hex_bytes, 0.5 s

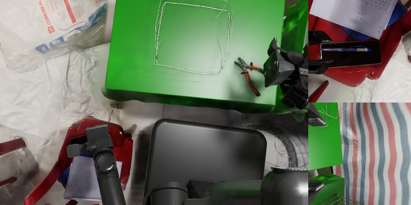R 453 942 265, 14 44 89, 98 6 -18, 104. L -239 1293 -106, -20 98 -3, -19 -1 98, 34. Camera 1165, 0 100 6, 100 0 0

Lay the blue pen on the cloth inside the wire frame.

8008008008008008000027FA8028B2800800800ADC
